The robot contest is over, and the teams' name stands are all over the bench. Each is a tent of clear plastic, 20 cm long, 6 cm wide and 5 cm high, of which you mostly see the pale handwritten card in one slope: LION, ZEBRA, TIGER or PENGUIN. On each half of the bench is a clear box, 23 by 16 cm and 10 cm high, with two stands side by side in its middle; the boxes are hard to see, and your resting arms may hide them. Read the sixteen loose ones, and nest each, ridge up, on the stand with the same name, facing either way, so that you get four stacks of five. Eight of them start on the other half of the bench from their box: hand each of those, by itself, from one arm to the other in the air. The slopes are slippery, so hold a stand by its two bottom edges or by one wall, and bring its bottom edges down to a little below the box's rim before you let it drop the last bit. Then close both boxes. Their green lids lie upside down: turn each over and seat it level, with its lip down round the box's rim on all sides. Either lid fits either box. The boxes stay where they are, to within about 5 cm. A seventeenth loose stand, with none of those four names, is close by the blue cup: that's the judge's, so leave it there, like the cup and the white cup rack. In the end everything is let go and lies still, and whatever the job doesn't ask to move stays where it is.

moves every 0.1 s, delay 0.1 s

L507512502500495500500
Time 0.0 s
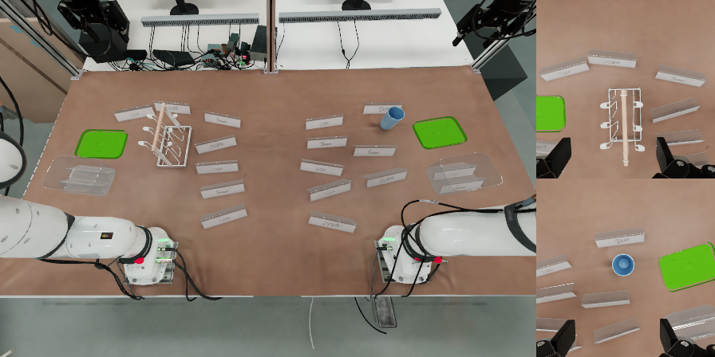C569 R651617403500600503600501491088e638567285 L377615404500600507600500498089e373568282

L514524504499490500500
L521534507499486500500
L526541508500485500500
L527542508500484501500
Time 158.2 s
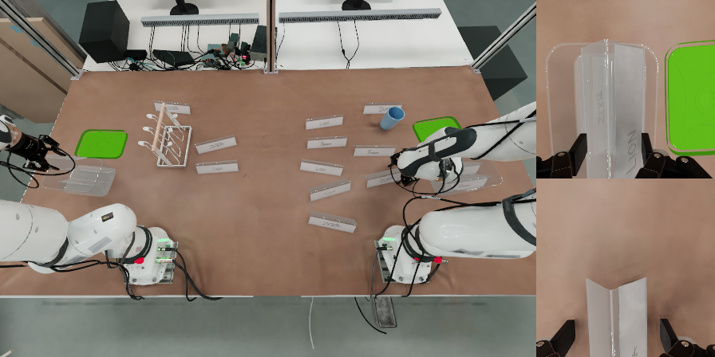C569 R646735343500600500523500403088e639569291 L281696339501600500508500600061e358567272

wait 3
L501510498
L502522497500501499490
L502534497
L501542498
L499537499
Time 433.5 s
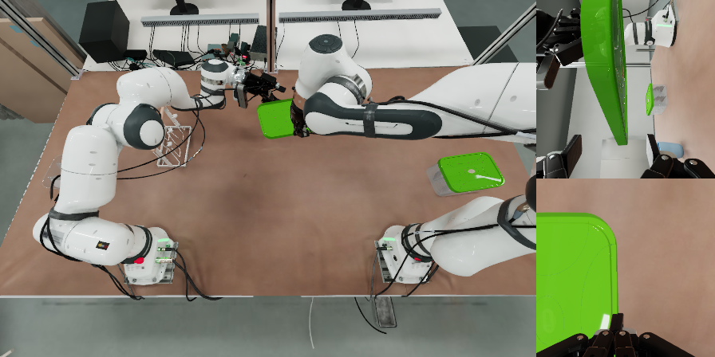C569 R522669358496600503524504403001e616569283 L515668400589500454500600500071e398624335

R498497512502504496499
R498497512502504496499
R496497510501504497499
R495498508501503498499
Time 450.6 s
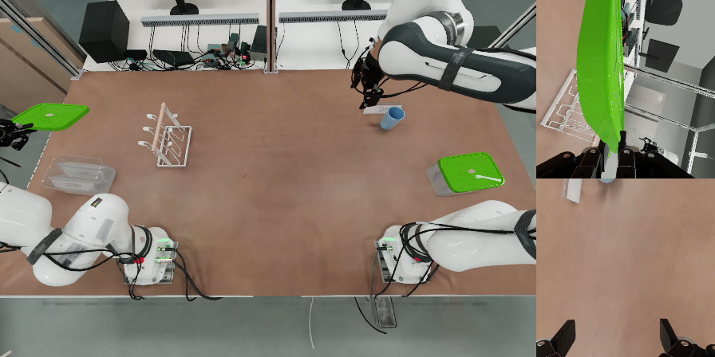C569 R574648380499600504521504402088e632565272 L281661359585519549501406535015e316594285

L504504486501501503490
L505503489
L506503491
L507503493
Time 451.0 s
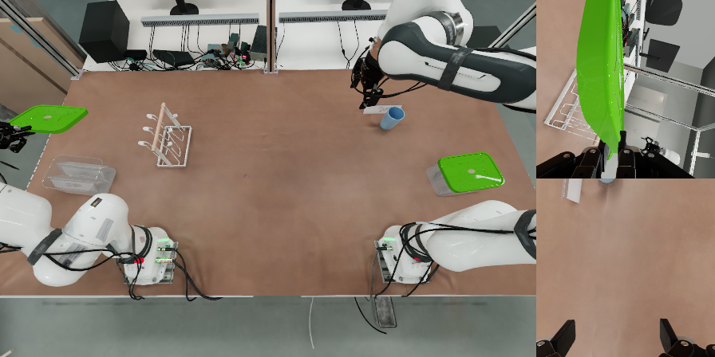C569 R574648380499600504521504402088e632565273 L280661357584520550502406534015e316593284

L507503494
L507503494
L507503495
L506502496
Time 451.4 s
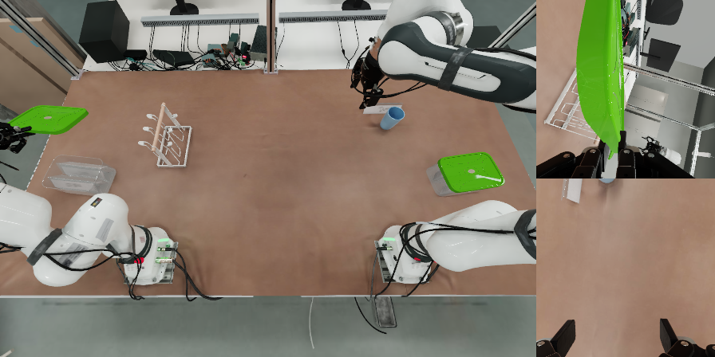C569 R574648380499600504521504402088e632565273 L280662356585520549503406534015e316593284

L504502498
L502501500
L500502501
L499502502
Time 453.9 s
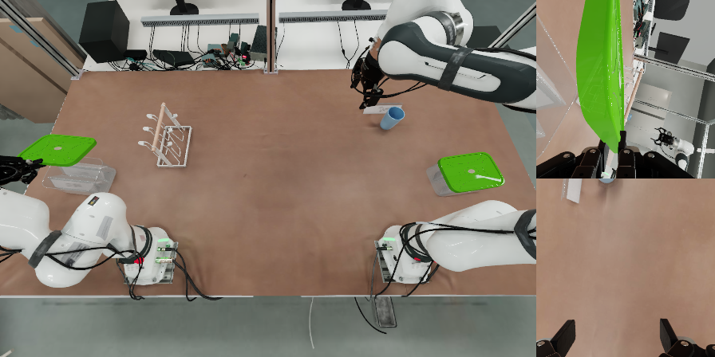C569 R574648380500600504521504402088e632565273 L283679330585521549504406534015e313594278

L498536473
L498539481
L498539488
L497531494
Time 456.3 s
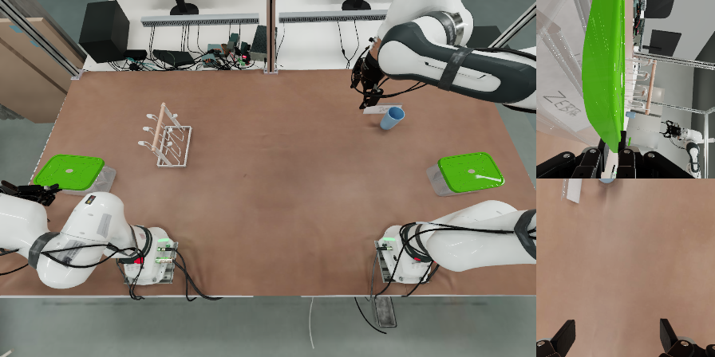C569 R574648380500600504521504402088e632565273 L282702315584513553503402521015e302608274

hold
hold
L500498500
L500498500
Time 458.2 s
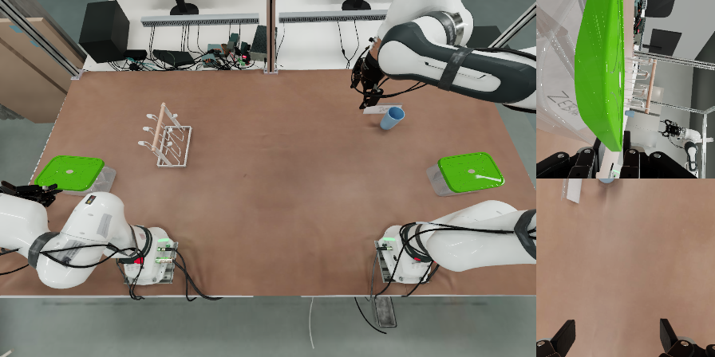C569 R574648380500600504521504402088e632565273 L281702314584513552501402522023e302609274

L500500495
L499500491
L498499487
L498499484
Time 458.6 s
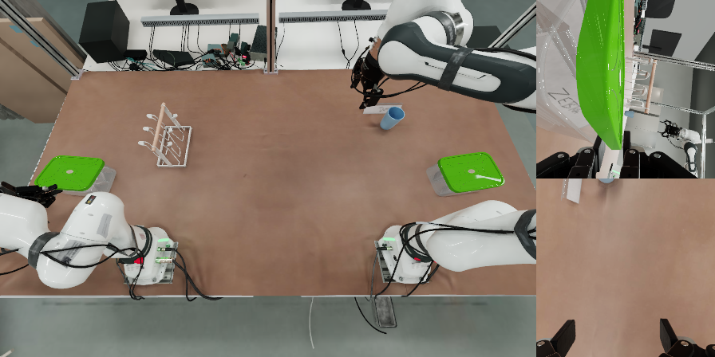C569 R574648380500600504521504402088e632565273 L281702313584513553501403522023e302608274

L498498483
L499496482
L498492479
L497488475
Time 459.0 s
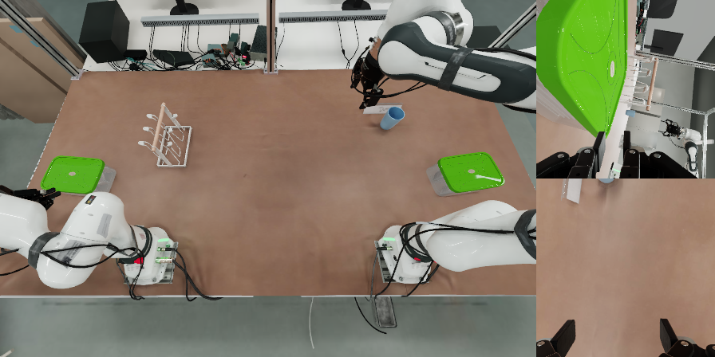C569 R574648380500600504521504402088e632565273 L281702309584514552502403523023e302608273

L496482470
L495477467
L496482475
L497489485
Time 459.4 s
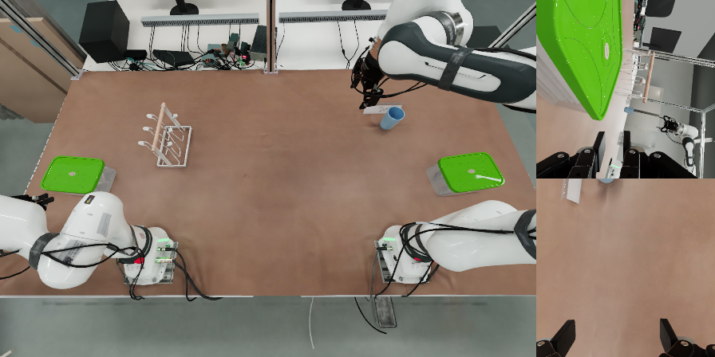C569 R574648380500600504521504402088e632565273 L281697301584513553501403523023e303606270

L499496493
L501501497
L501502498
L501502499
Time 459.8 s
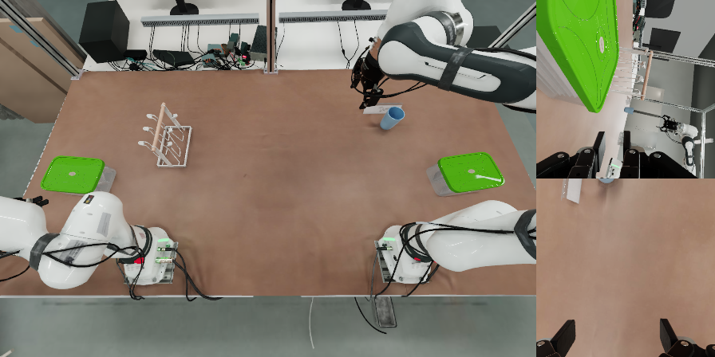C569 R574648380500600504521504402088e632565273 L280694299584514553502403523023e303605269

hold
L499502499
L498502499
L498502499
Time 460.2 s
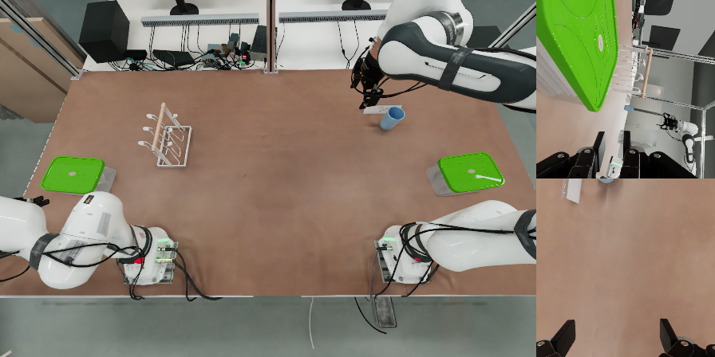C569 R574648380500600504521504402088e632565273 L281694299584513552502402522023e303605269

L497501499
L497501499
L497500500
L497500500
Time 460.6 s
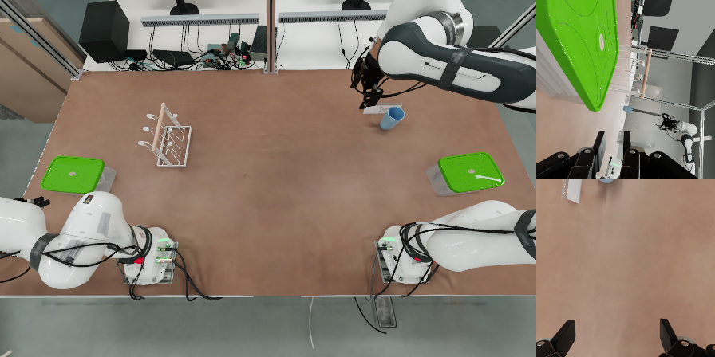C569 R574648380500600504521504402088e632565273 L281695299584513553501402522023e303605268

L498500501
hold
hold
hold
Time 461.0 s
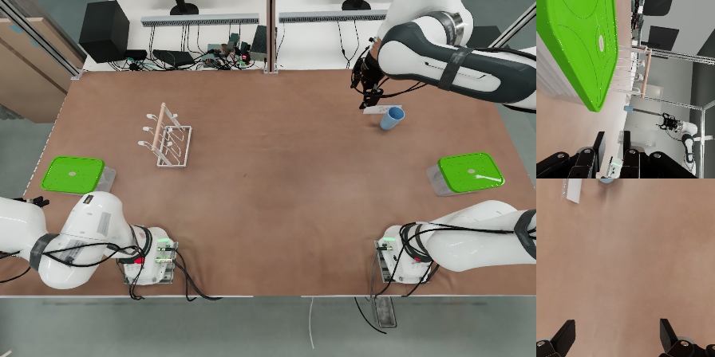C569 R574648380500600504521504402088e632565273 L280695299584513552502402521023e303605268

hold
hold
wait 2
L496489497499500500540
L491478495499500500540
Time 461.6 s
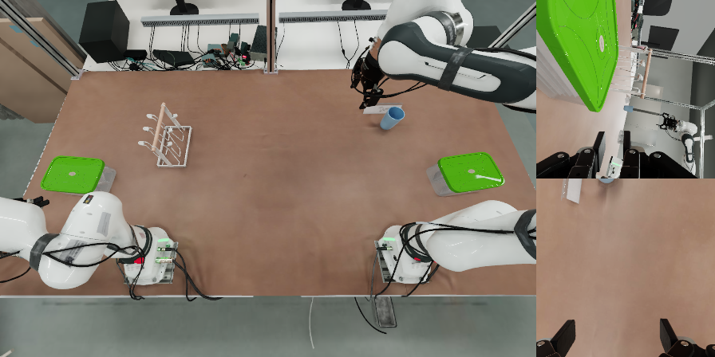C569 R574648380500600504521504402088e632565273 L280695299584513552502402521023e303606268

L487469492499500500540
L485464490498500500540
L485461489498499501539
L486461489498499501526
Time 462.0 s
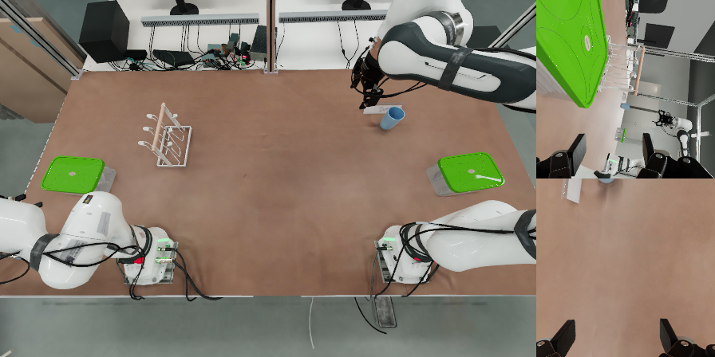C569 R574648380500600504521504402088e632565273 L277687297585512551501402520069e303605267

L491472492498499501514
L495483496
L499492498
L501496500
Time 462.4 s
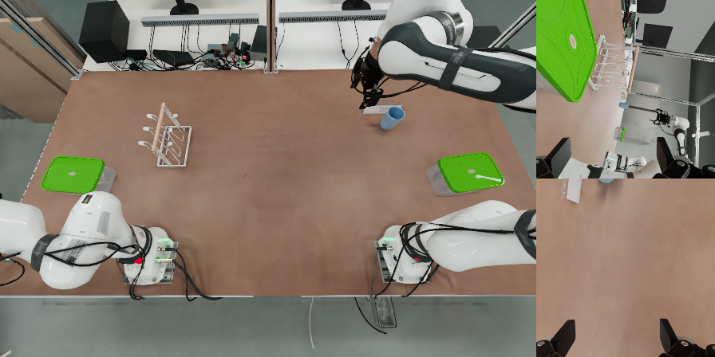C569 R574648380500600504521504402088e632565273 L273680295585513552502402520089e304603265

L501497500
L501497500
L501497500
L501497500
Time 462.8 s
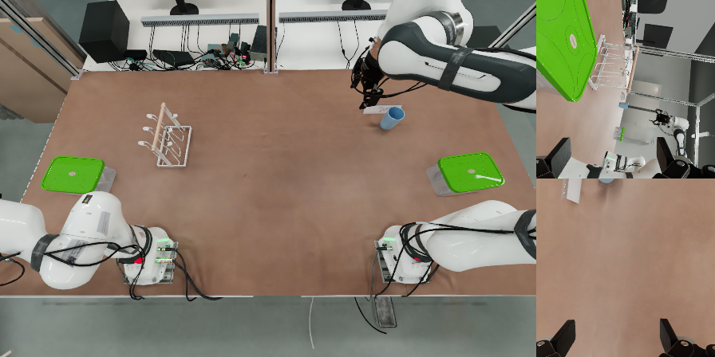C569 R574648380500600504521504402088e632565273 L273680295585513552502402521089e304603265

L502497500
L502498500
L502499501
L503500501
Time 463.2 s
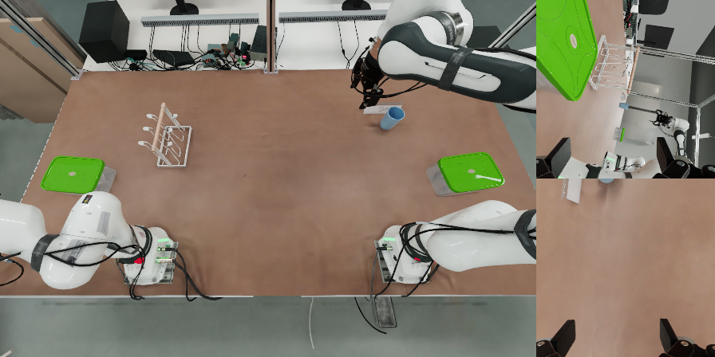C569 R574648380500600504521504402088e632565273 L273679294585513552502402522089e304603265

L503501501
L502501501
L501501501
hold
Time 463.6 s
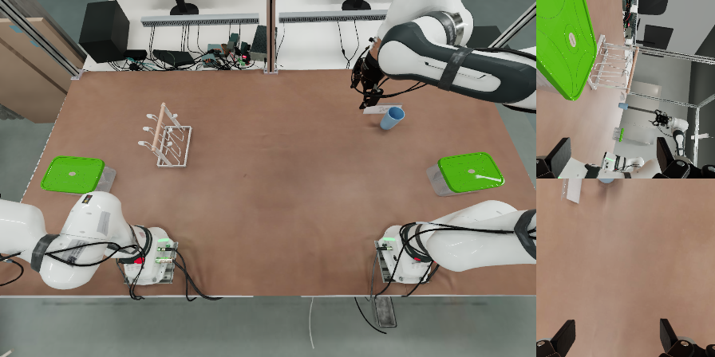C569 R574648380500600504521504402088e632565273 L274679294585513552501402522089e304602265

hold
hold
hold
hold
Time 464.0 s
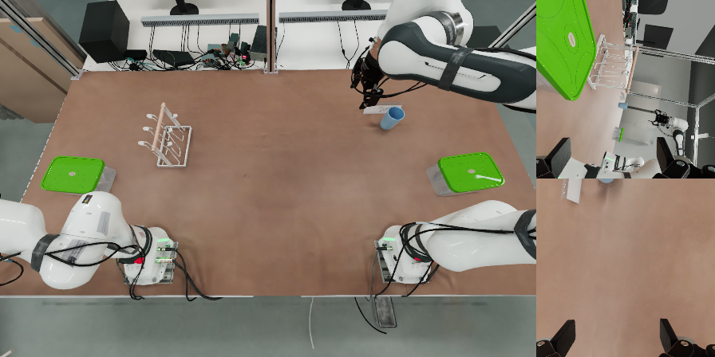C569 R574648380500600504521504402088e632565273 L274678295585513552501402522089e304602265

hold
hold
hold
hold
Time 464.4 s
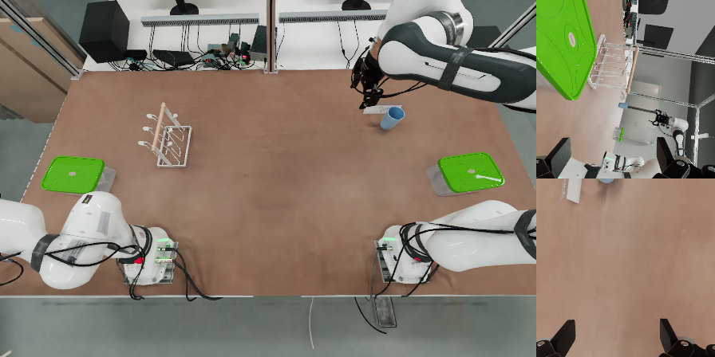C569 R574648380500600504521504402088e632565273 L274678295585513552501402522089e304602265

hold
hold
hold
hold
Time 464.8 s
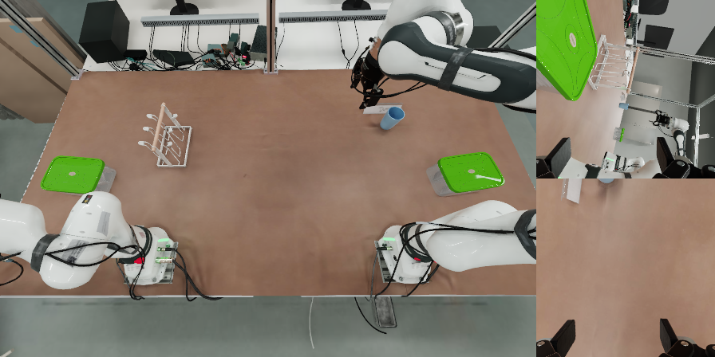C569 R574648380500600504521504402088e632565273 L274679295585513552502402522089e304602265

done
